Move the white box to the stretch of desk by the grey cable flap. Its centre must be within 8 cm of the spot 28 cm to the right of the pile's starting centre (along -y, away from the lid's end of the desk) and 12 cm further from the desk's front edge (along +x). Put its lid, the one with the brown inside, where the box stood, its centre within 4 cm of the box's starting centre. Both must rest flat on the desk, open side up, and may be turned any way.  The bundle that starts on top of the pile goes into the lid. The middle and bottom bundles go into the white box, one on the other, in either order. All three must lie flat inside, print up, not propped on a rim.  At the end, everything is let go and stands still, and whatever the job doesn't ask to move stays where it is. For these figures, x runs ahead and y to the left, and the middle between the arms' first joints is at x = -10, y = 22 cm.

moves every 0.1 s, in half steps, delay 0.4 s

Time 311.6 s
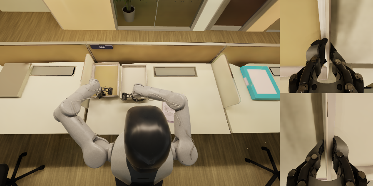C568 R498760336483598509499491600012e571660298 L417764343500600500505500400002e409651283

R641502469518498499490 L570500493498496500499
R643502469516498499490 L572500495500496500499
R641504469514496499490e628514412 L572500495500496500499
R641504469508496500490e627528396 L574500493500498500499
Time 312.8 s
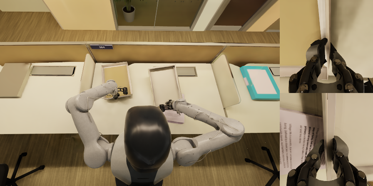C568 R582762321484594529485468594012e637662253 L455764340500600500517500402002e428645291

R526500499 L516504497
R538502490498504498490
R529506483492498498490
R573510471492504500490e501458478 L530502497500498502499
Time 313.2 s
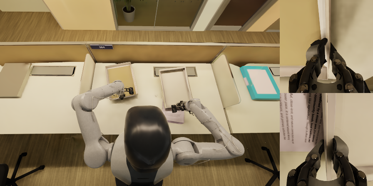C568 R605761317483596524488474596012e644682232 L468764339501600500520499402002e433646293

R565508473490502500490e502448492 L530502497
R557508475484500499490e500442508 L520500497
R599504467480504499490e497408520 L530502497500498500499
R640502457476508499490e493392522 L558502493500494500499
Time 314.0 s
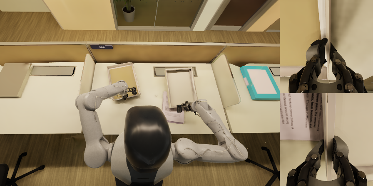C568 R617760315482596523494475597012e644677227 L476764338500600500523500403002e439647295

R690518445480504495490e491466561 L574510493500496500499e537528510
R640538455484504495490e498508552 L570520493500496500499e537538512
R590550466488504497490 L572528491498496498499
R541548482494502502490 L550534492
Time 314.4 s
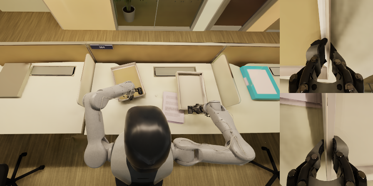C568 R643760308482597516502484599012e643666228 L490764337500600500527500404002e447649297

R522544489 L528536495
R504528494498502502533e497502520 L510522498500498500539
R500512494498500502533e495480522 L504508498500500500539
R506504490496498498525 L502502498500500500529
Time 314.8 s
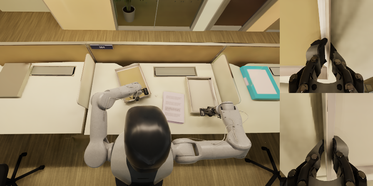C568 R668766302485598508503492600012e643665237 L503768336500600500531500405002e454655299

R504504490498500498506 L502502498500500500509
R500504492 L502502498
R498502496 L502502496
hold
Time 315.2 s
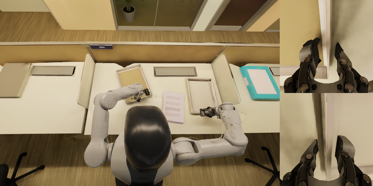C568 R669770302483598508504492600040e642668240 L505771336500600500531500405035e457659299

hold
hold
hold
hold
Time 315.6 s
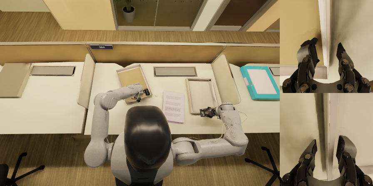C568 R670770301484598508504493600043e642667240 L506771336500600500531500405040e457659299

hold
R500486500 L500488500
R500470500 L500474500
R494434510500508502506 L496436502
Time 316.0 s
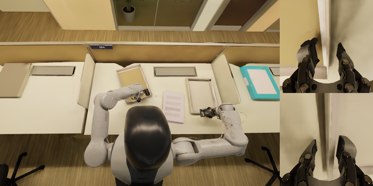C568 R669770300484598508504493600043e642667240 L506771336500600500531500405040e457658299

R491406516502516502506e480420505 L494408502
R478424535510536504505e485436487 L460408502
R470454541512556503500 L426420494
R454476544525560513500 L395440489
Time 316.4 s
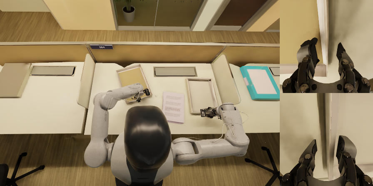C568 R669766300483598507505494600044e642664239 L505768335500600499531499405040e456656298

R450480544535556516500e488460463 L385452487500498502500
R459482530537554518500e484456467 L381460486
R465482520535552520500 L381460486e398476455
R465486518535552526500 L381460486e395484447
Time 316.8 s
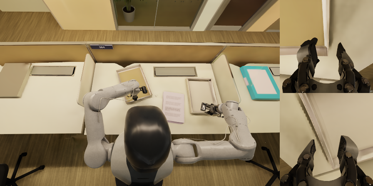C568 R663754308484596522537486592050e640654235 L495752334500600500531499405040e445644294

R461486520535552528500 L381462486
R457486520531552531500 L381462486
R453486520530552533500 L381464486502500498500
R453488524528552535500 L381464484
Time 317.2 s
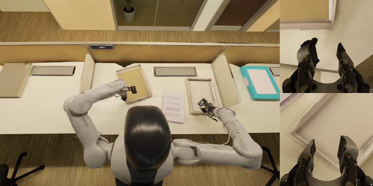C568 R655750316486583554573472562050e638648228 L471744331499600499531500405040e426636285

R447492527524552539500 L381464484
R441494531520552541505 L430478491
R437494533518550543505 L478492501e479512485
R434494541514550545507
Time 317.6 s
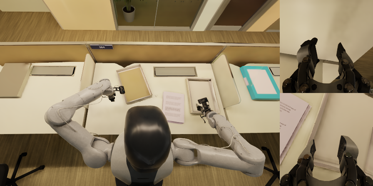C568 R648747322497565576596481521050e638648222 L447736327500600499530499405040e409635273

R432496545510550546505
R425494558506548548509
R423496564502546550507
R418498578496542552514
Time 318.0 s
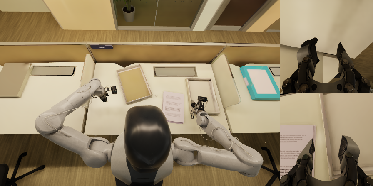C568 R639746328513555583597510479055e640656221 L435733326500600500531500405040e400636265

R416502586491540555511
R417502602483538555520
R415506610477534555515
R411506618479536555525
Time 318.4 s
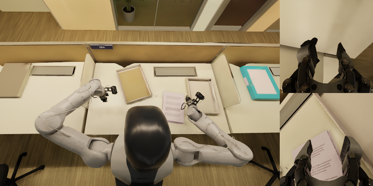C568 R627747337524562575573539444066e643673228 L435733326500600500531500405040e400637265

R411510618478538553518
R425512610484542541523
R433520599488548533514
R449548574483536523512e417500600
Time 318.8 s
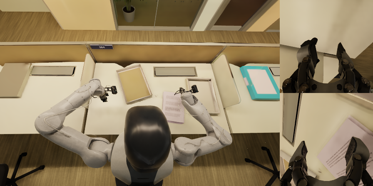C568 R612752355516582556535548420090e638694249 L435733326500600500531500405040e400637265

R467558564479522515505e414484590
R494534536486510505500
R495506514
R498498502
